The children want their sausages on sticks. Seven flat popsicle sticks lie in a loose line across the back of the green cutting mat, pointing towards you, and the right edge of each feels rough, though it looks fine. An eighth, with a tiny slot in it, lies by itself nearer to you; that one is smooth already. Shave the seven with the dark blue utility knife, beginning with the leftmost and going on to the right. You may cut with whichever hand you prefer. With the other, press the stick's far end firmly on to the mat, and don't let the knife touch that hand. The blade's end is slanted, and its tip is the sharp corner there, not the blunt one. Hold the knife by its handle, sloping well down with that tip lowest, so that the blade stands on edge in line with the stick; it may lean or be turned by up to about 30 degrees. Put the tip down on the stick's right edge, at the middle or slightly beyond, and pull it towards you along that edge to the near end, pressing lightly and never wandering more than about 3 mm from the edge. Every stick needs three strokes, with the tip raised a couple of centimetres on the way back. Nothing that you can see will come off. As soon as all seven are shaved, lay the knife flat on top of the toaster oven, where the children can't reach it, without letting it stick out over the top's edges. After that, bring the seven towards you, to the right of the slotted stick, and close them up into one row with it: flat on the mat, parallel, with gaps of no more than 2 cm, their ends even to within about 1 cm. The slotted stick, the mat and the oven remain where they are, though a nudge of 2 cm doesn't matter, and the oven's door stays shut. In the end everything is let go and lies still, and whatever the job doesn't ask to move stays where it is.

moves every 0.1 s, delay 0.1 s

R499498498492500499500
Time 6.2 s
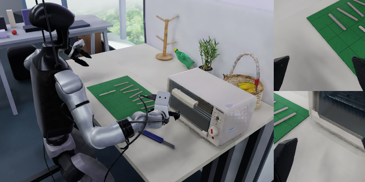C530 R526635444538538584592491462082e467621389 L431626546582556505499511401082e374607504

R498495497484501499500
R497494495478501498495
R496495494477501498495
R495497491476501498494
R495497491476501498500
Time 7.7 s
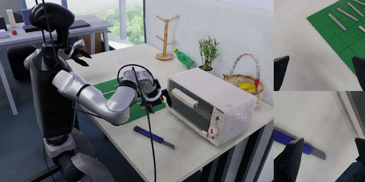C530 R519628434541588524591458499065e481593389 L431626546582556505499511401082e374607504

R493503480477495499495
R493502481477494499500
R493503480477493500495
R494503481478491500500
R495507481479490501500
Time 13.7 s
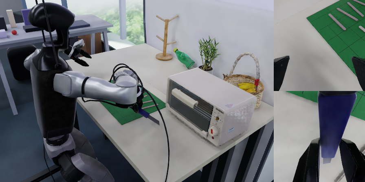C530 R496639451520596521552472581023e487585399 L431626546582556505499511401082e374607504

R480489534516497504490
R482490531515497504490e503513508
R481490531515496504490e503515509
R481488535516496504490
R484487533516496502490
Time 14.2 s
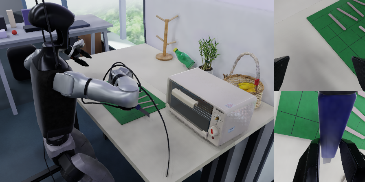C530 R487637464511591540551461576023e488590403 L431626546582556505499511401082e374607504

R484488532516497503490 L506501500496499501484
R481489534516497503490 L512502500492498501484
R480490533515497503490 L513502500490498501491
R482491532515497503490 L518504499489498501482
R483490533516497503490 L522507499488498502483
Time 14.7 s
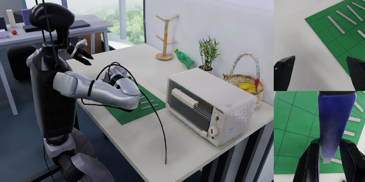C530 R479634478504581559550447569023e489597410 L435627546582557502500504400063e377607506

R483490533515497502490 L523508499489498502490
R484489535516497501490 L524512499489497503482
R484490536517498502490 L527513499488497503483
R485491533516497502490 L526513499489498502491
R484491534516497501490 L525515499489498503483
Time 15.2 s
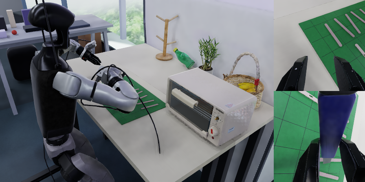C530 R470632492497566575550436559023e487604418 L447629546581558495503488401034e386607511

R482491536517497501490 L527517499488498503483
R481492534516496501490 L527515499489498503491
R484494534516497501490 L524518499489497504482
R484494535516497501490 L521518500490497504483
R482494534515496501490 L520516499491498504495
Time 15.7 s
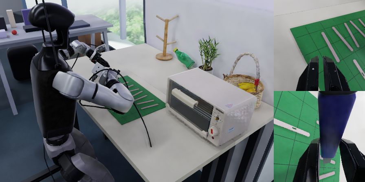C530 R463631507492549587550427546023e482611426 L459634545580558488506472404003e397607515

R489494523511497500490 L513512500494499503500
R493497518510498500490 L509509499495500503500
R493498517509497500490 L508506499495500502500
R492498518509497501490 L509504498496500501500
R493497515508497500490 L507504498497500501500
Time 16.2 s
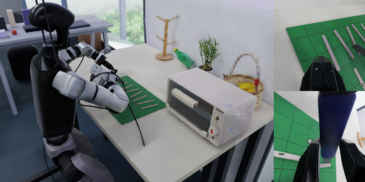C530 R459632517489536592550421537023e478615431 L464638545579559484510463408000e405607516

R495497512507498500490 L507502499498501501500
R494497510506498500490 L507500499498501500500
R493496510506498501490 L506501498
R493496509506498501490 L506501498498501500500
R493496509505498501490 L507500498
